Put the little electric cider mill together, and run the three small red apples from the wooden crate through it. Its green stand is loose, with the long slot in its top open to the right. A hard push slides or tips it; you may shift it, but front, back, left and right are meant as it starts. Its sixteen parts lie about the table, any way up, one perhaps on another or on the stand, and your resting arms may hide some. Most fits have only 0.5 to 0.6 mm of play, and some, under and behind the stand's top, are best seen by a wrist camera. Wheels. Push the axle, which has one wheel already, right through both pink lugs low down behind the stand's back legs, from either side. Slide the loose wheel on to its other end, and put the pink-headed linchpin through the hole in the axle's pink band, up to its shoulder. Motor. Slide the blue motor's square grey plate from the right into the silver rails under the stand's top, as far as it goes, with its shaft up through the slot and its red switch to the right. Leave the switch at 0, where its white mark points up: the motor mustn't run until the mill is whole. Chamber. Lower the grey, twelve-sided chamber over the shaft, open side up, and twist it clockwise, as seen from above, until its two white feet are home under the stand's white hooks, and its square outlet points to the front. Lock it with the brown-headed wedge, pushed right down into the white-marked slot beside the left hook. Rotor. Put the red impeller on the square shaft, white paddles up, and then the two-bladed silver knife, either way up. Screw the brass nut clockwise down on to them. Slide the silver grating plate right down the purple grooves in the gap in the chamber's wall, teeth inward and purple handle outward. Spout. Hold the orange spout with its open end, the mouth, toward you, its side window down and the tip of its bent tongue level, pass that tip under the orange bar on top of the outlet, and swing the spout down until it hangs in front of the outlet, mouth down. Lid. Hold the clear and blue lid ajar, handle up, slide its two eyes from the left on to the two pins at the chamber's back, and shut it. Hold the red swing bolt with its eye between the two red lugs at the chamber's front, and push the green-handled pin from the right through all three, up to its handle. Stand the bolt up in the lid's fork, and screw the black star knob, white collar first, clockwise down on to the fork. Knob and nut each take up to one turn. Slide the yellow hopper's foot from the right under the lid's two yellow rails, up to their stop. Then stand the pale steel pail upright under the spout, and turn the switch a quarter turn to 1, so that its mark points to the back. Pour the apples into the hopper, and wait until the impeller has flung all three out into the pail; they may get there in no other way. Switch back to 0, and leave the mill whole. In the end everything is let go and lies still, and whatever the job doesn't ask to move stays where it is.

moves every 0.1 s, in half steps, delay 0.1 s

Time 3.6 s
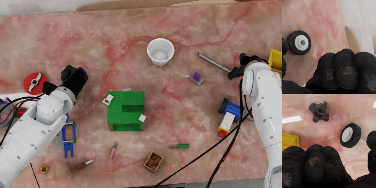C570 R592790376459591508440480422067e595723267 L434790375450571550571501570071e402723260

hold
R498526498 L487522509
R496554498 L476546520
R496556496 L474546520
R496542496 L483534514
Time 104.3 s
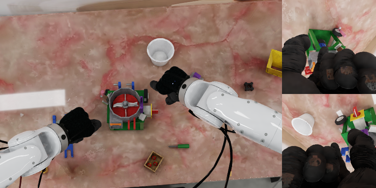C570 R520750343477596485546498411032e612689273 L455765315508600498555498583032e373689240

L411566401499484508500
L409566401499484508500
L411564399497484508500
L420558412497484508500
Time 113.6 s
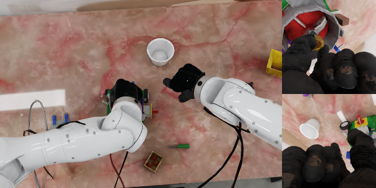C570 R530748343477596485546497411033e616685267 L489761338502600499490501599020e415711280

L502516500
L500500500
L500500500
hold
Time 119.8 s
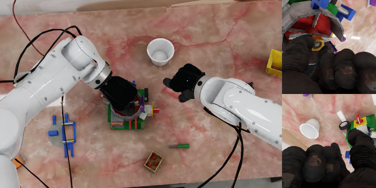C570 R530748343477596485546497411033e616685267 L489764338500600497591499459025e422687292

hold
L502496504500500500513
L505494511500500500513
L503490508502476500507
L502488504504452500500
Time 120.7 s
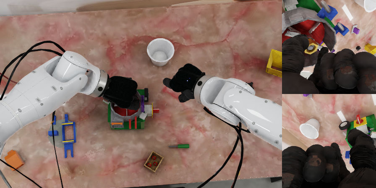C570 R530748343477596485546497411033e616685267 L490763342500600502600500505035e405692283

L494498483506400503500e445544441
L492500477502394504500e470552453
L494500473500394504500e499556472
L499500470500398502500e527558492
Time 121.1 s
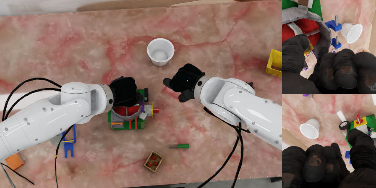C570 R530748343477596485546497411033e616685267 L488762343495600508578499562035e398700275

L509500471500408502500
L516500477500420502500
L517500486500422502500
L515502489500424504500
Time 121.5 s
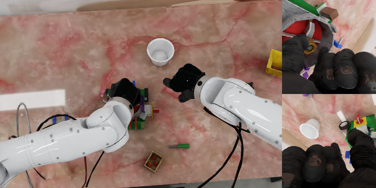C570 R530748343477596485546497411033e616685267 L487762340489599503522499598035e408709277

L513504491500458502500
L510500497500490500500
hold
hold
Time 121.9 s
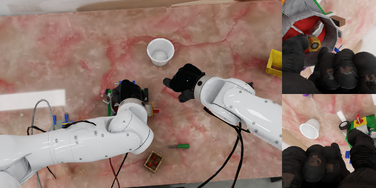C570 R530748343477596485546497411033e616685267 L488762339487599500496500600035e419711282

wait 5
L504502500500494502493
L506506503498488502493
L508510503500492500493
L506508503
L504506498500500500484
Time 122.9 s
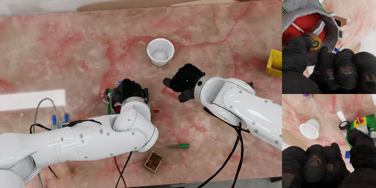C570 R530748343477596485546497411033e616685267 L489763339487599499490500600028e422711283

L502502498500500500486e502492504
L500502500500500500493e500492504
L500502500500500500494
L500502500500500500494
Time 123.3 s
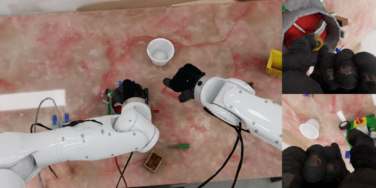C570 R530748343477596485546497411033e616685267 L490764339487599499490500600020e422710283

L500502500500516500504
L500502500498532500500
L496502498498538500500
L496500498500538500500
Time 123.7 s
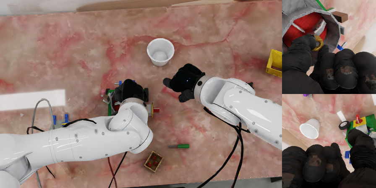C570 R530748343477596485546497411033e616685267 L490764339486599500502500600020e419710282

L496500498500538500500
L496502498500538500500
L496502498500538500500
L496502498500538500500
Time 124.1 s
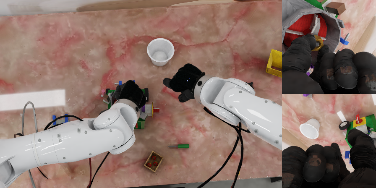C570 R530748343477596485546497411033e616685267 L490764339487599505533500594020e408708278

L496500500500538500500
L496500500498538500500
L494502499498538502500
L494502499500538502500
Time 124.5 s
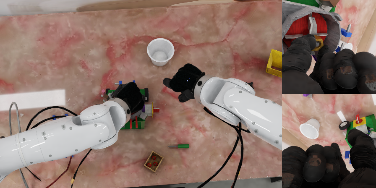C570 R530748343477596485546497411033e616685267 L490764339489599508558500581020e401704276

L494504499500538500500
L496506502500538500500
L494506501500538502500
L494504499500538502500
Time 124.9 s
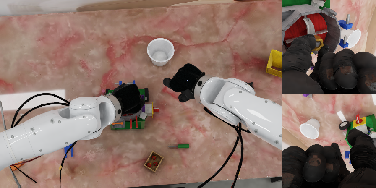C570 R530748343477596485546497411033e616685267 L490764339492599511579500561020e397700274

L494504499500536502500
L494504501498536502500
L494504501498538500500
L496504502500538500500e507492509
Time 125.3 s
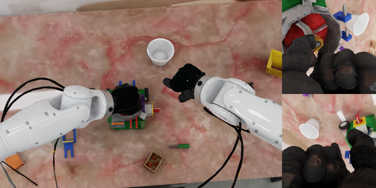C570 R530748343477596485546497411033e616685267 L490764339495599513593500537020e397697275

L496504502500538502500e513492513
L496504502500538502500
L496504504500538502500
L496506504498536502500
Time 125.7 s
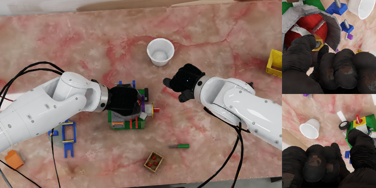C570 R530748343477596485546497411033e616685267 L490764339499599514600499509020e399694278

L496506504498536502500
L496504504500538502500
L496504504502538502500
L496504504502538502500
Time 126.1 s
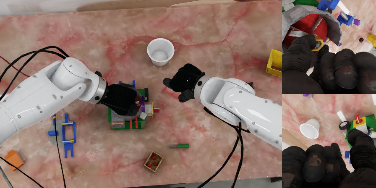C570 R530748343477596485546497411033e616685267 L490764339504599513598499482020e405690284

L496504504500538504500
L496506504500538504500
L498506504502538502500
L498506504502538502500
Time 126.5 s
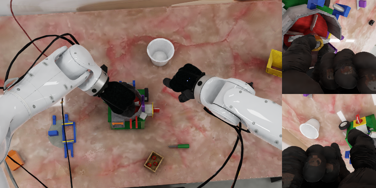C570 R530748343477596485546497411033e616685267 L490764339507599512589499455020e415688289

L496504504500522502500
L498504504500506502500
L496502502
L496502502
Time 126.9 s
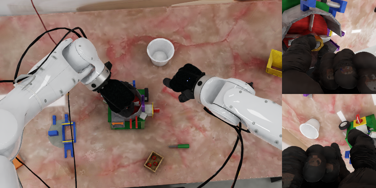C570 R530748343477596485546497411033e616685267 L490765339508599510583499444020e421687292

L500500500
hold
hold
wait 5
L500500500500500500514
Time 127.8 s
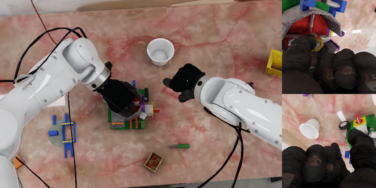C570 R530748343477596485546497411033e616685267 L490765339508599511583500444020e421687292

L500500500498500500509
hold
hold
hold
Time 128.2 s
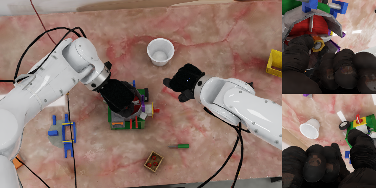C570 R530748343477596485546497411033e616685267 L489765339507599510583500444025e422687292

hold
L504496504500500498512
L505492509500500498512
L503488506498476500507
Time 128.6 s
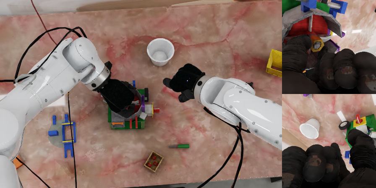C570 R530748343477596485546497411033e616685267 L490765339508599510583499444032e421687291

L502486504498450502500
L494490499496432502500
L497494494494422499500
L497498488492418499500
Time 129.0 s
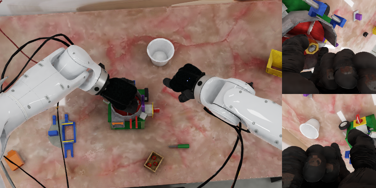C570 R530748343477596485546497411033e616685267 L490763342502599511598500480035e409689286

L499498488492414497500
L497498488494410497500
L495500486492404497500e466548451
L496502482490402497500
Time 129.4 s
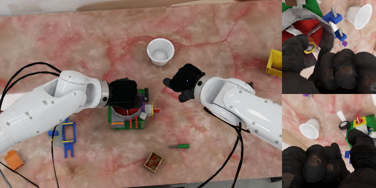C570 R530748343477596485546497411033e616685267 L489763342498600508593499536035e399698277

L496502480490402497500
L502502480492410495500
L510500483495418491500
L511502485497420492500
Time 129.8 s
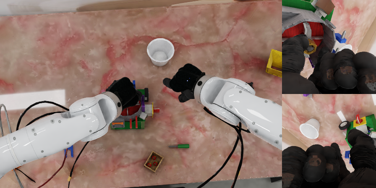C570 R530748343477596485546497411033e616685267 L487763341497600502549500587035e400706273

L511502489497422494500
L513500491498456496500
L510500497500490498500e518516500
Le503510494
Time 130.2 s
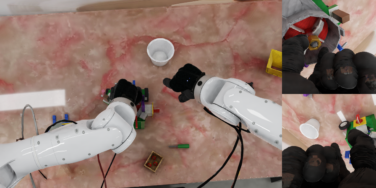C570 R530748343477596485546497411033e616685267 L489763339500600500510500600035e409712276

hold
hold
hold
L500502500500490500493
L502506500498482502493
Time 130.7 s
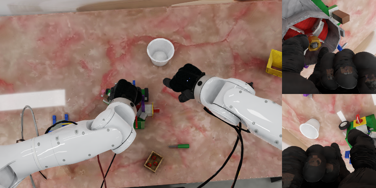C570 R530748343477596485546497411033e616685267 L488763339500600500508500600035e410714276

L508510499498488502493
L510508499
L504504500500500500484
L502502500500500500485
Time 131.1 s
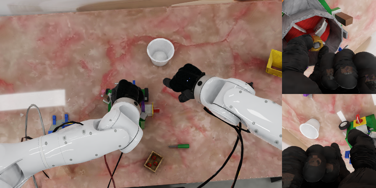C570 R530748343477596485546497411033e616685267 L490764339500600499501501600023e413714277

L500502500500500500494
L500500500500500500494
L500500500500500500494
L500502500500516500504
L500504500500534500500
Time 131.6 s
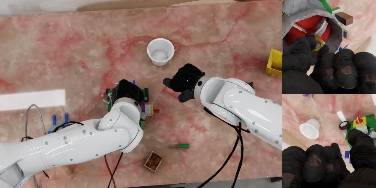C570 R530748343477596485546497411033e616685267 L490764339500600499503501600020e413714277

L496504500500540498500
L494500497500538500500
L494498497500538500500
L500500500500500500500
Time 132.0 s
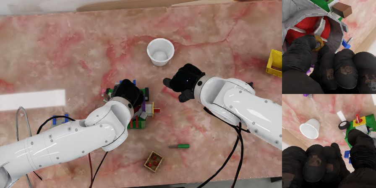C570 R530748343477596485546497411033e616685267 L490764339500600500530500595020e406712274

L500500500500500500500
L506500499500508500500
hold
hold
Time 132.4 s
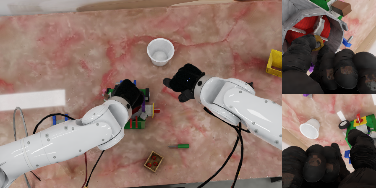C570 R530748343477596485546497411033e616685267 L490764339500600500534500594020e405712273

hold
L500500500500516500500
L500502498500532500500
L500500500500500500500
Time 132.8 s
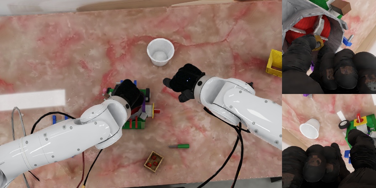C570 R530748343477596485546497411033e616685267 L491764339500600500541500591020e404711273

L500500500500500500500
L506500497500508500500
hold
hold
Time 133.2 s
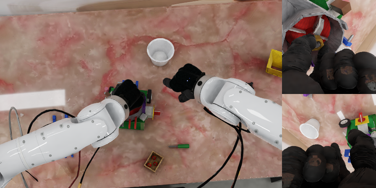C570 R530748343477596485546497411033e616685267 L491764339500600500544500590020e403710273

hold
L500500500500500500514
L500500500500500500509
hold
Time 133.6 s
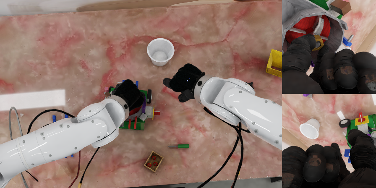C570 R530748343477596485546497411033e616685267 L491764339500600500544500590023e403710273

hold
hold
hold
L496498502500500500509
L492496503500500500509
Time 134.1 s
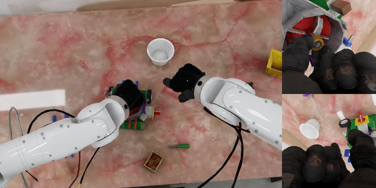C570 R530748343477596485546497411033e616685267 L491764339500600500544500590026e403710273

L494496503500500500505
L498496504
hold
hold
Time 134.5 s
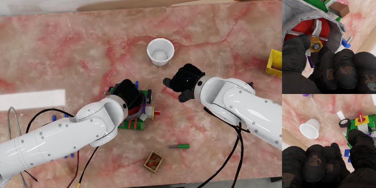C570 R530748343477596485546497411033e616686268 L490764339500600499544501590031e402710273

hold
R509516513499514494500 L504474498
R516532528499526490500 L508452497
R522552542499540486500 L505438492
R528566549498550482500 L497440486
R527574553496552480500 L479448470
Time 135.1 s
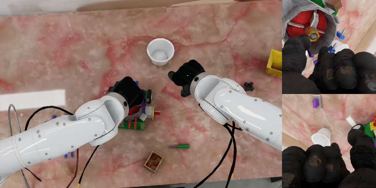C570 R535754351483598491524495403033e612688273 L490756338500600499544501590031e401707273

R525574555496552480500 L463456460
R525574555498552482496 L443482461500506498500
R525576557498554482500 L433504468500508498500
R527576557496554480500 L403534465498510500500
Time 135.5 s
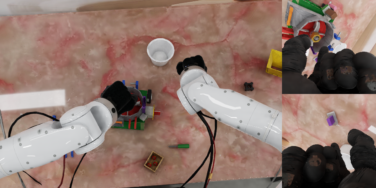C570 R542768363494600495484494402033e599696285 L483749331501600500546500589031e392703267

R525574559496554480500 L387548459498514500500
R523568554498550480500e384550542 L371556458496514500507
R521562550498546482500e375552529 L369558456496514500507
R511554531497534490500 L367558458496514500508
